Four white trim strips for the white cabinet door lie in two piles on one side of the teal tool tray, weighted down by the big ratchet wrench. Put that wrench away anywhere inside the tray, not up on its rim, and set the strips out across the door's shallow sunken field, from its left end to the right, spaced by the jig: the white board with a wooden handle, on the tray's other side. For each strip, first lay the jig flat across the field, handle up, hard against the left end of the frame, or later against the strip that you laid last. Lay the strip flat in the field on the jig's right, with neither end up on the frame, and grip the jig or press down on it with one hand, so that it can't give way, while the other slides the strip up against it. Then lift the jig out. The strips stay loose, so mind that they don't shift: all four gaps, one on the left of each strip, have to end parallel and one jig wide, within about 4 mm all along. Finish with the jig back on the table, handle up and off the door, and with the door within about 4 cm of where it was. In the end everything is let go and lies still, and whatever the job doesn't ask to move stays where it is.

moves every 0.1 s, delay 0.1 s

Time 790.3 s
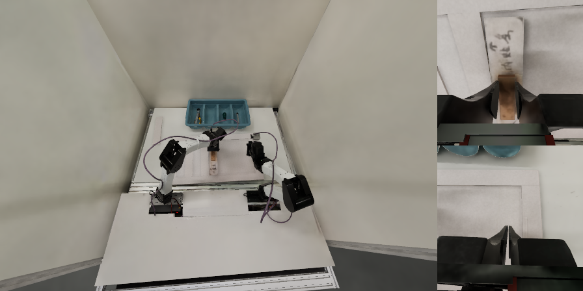C560 R558725377495549587600501505003 L495735376498590544600502501029

L505508504
L506506504
L506502505
L506497505502499498490
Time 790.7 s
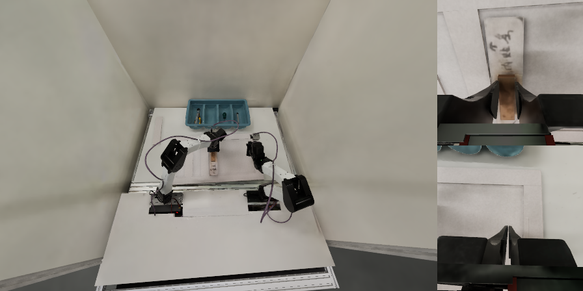C560 R558726377493549587600500508003 L495738376496590543600503502029

L505494504502499498490
L504494504
R500498501 L502496502
R500498502
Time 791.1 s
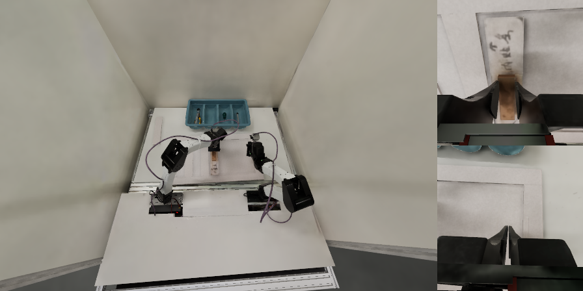C560 R558726377493549587600499509003 L496737377498590544600501503029

R500498502
R500499502
hold
hold
hold
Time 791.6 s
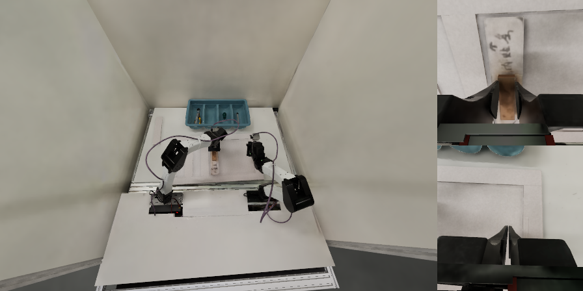C560 R558726377493548587600500508003 L496737378498590544600501503029

hold
hold
hold
hold
hold
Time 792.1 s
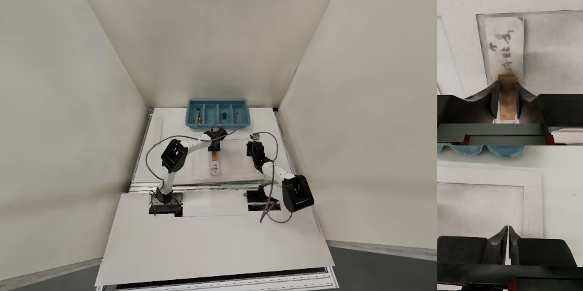C560 R558726377493548587600500508003 L496737378497590545600501503029

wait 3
L498504499
L496507499
L495511499500499500490
L493514499
L493514500
L492512500
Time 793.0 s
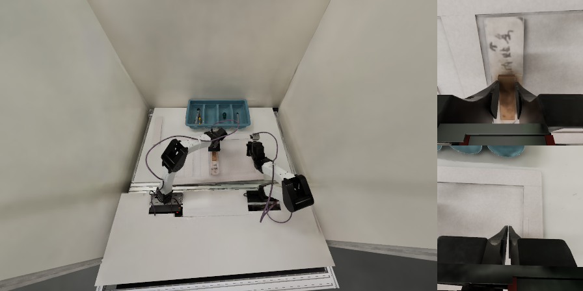C560 R558726377493549587600499508003 L496738378497589545600501504029

L493509503501499500490
L494509503
L493509503502500500490
L493509502
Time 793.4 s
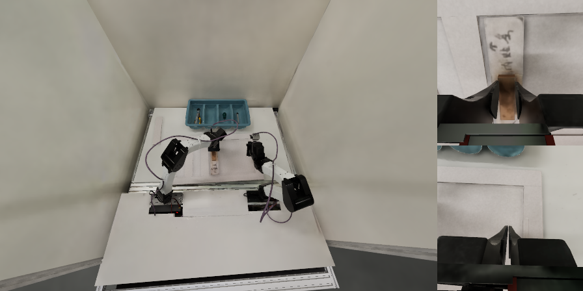C560 R558726377493549587600499508003 L496739379498589546600500504029

L493509501
L493507501502500501490
L494505501
L493506500503500501490
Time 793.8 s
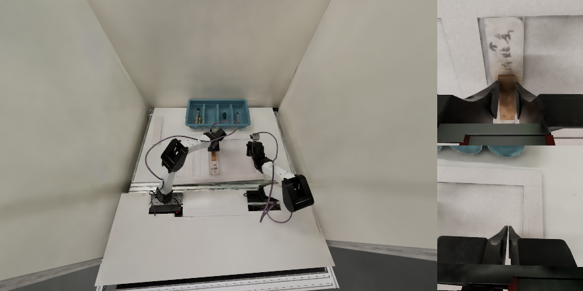C560 R558726377493549587600499508003 L495740379497588547600501505029

L494505500
L494504499
L496502499
L496502498
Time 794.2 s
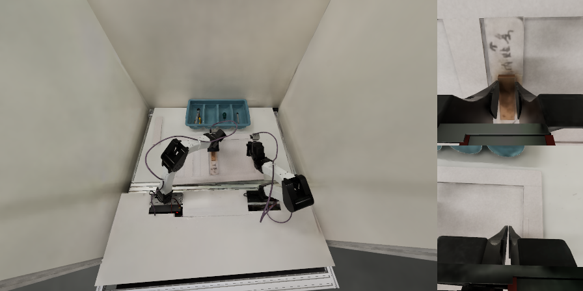C560 R558726377493549587600499508003 L494741379497588548600501505029

L496501499
L496500499
L497500499
L497500499
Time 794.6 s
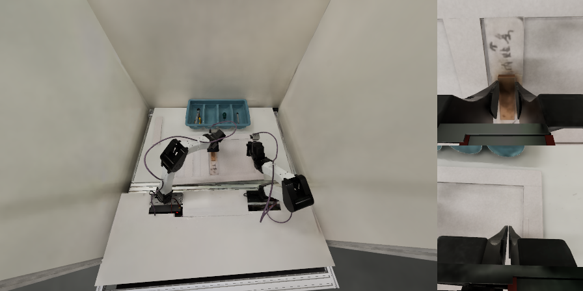C560 R558726377493549587600499508003 L494741379497587549600500505029

L498500499
L498500499
L498500499
L498500499
hold
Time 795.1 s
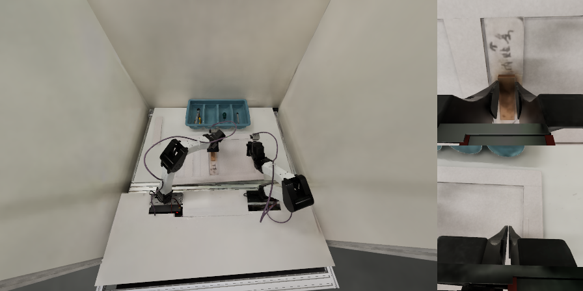C560 R558726377493549587600499508003 L494741379497587549600500505029

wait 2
L498500499
L498500499
L497500499
L498500499
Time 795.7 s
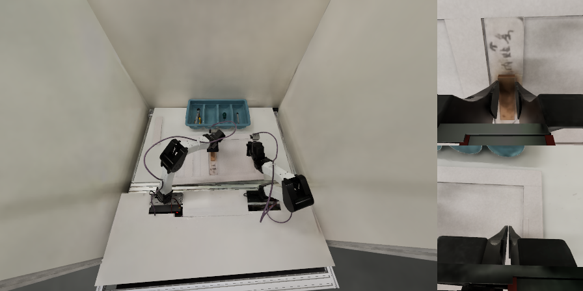C560 R558726377493549587600499508003 L493741379497587549600501504029

L498500499
hold
L500501499
hold
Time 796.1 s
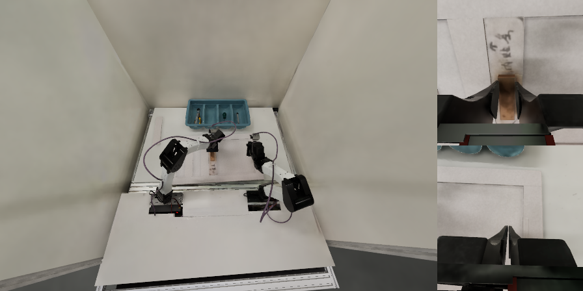C560 R558726377493549587600499508003 L493741379497587549600501504029

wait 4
L501501499500500500532
L501501499500500500532
L501501499500500500530
L502499500
L502499501
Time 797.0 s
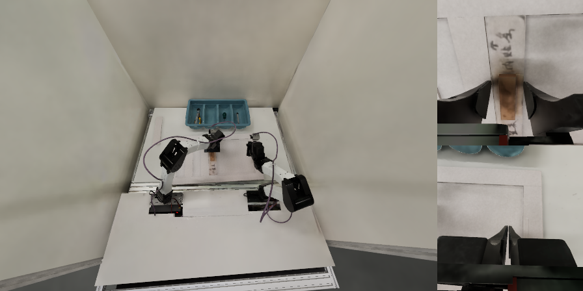C560 R558726377493549587600499508003 L492741379496587549600502504060

L502499501
L502499501
L502499501
L502499501
L504483502504500496500
L505468504506500494500
L506453506509500491500
L506445506511500489500
L503452506510500491500
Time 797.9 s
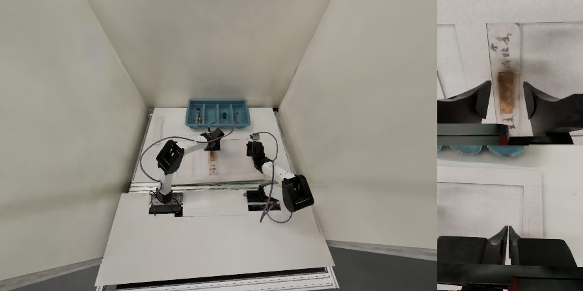C560 R558726377493549587600499508003 L494731380502584555600495504060

L499463506508500493500
L474482512506499497526
L450494517505499499526
L427501524505499501518
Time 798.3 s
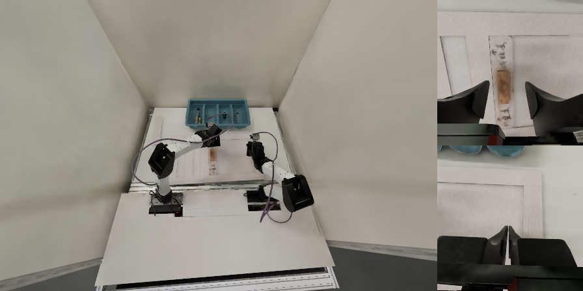C560 R558726377493549587600499508003 L488722382505580560599490506084

L421499528506500501500
L427496530508503500500
L431498530509506500500
L431500530509507500500
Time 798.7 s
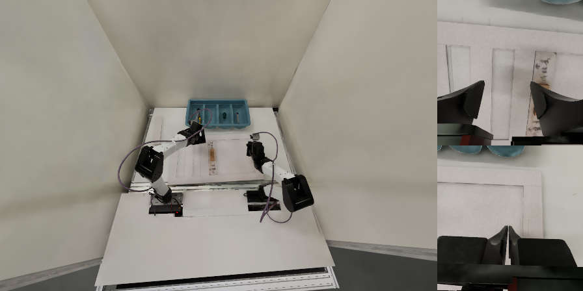C560 R558726377493549587600499508003 L459723388497578563599493513085

L431500531509507500500
L431498533509508500500
L433497534510509501500
L435496539511509501500
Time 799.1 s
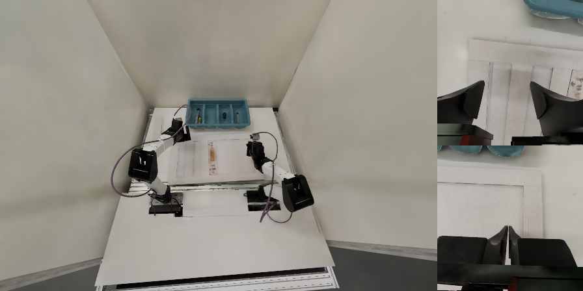C560 R558726377493549587600499508003 L429723397494574567598493517085

L436499542511509502500
L439503550510509503500
L440502558510509504500
L442495568513509504500
